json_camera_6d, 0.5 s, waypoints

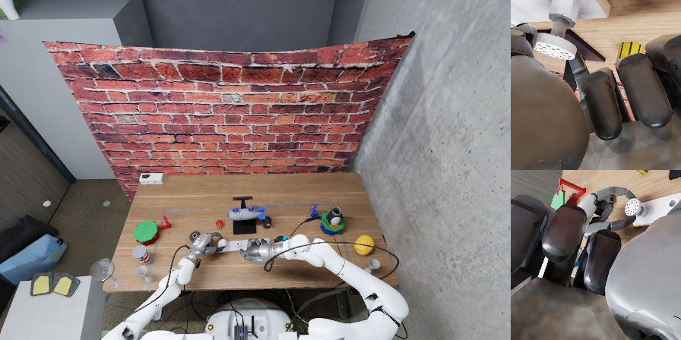R -14 332 1177, -35 -43 83, 91 -37 19, 86, tips -80 -115 229, -75 -222 227, -30 -140 134, -6 -137 140, 10 -146 127. L -176 388 1360, 63 38 68, -26 -72 64, 36, tips -60 148 219, -61 197 220, -28 153 120, -7 157 116, 12 162 110. Camera 1339, -1 -65 -76
{"right": {"position": [-0.014, 0.332, 1.177], "rotation": [-0.225, -0.821, -0.525, 0.908, -0.373, 0.194], "gripper": 0.086, "thumb": [-0.080, -0.115, 0.229], "index": [-0.075, -0.222, 0.227], "middle": [-0.030, -0.140, 0.134], "ring": [-0.006, -0.137, 0.140], "little": [0.010, -0.146, 0.127]}, "left": {"position": [-0.176, 0.388, 1.360], "rotation": [-0.730, 0.583, 0.357, -0.261, -0.721, 0.642], "gripper": 0.036, "thumb": [-0.060, 0.148, 0.219], "index": [-0.061, 0.197, 0.220], "middle": [-0.028, 0.153, 0.120], "ring": [-0.007, 0.157, 0.116], "little": [0.012, 0.162, 0.110]}}

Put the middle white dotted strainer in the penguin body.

{"right": {"position": [-0.014, 0.332, 1.177], "rotation": [-0.224, -0.822, -0.524, 0.908, -0.372, 0.195], "gripper": 0.088, "thumb": [-0.080, -0.115, 0.229], "index": [-0.075, -0.221, 0.227], "middle": [-0.030, -0.139, 0.134], "ring": [-0.006, -0.137, 0.139], "little": [0.010, -0.146, 0.127]}, "left": {"position": [-0.177, 0.366, 1.336], "rotation": [-0.733, 0.577, 0.360, -0.257, -0.725, 0.640], "gripper": 0.000, "thumb": [-0.060, 0.148, 0.219], "index": [-0.061, 0.196, 0.220], "middle": [-0.028, 0.153, 0.120], "ring": [-0.007, 0.157, 0.116], "little": [0.012, 0.162, 0.110]}}
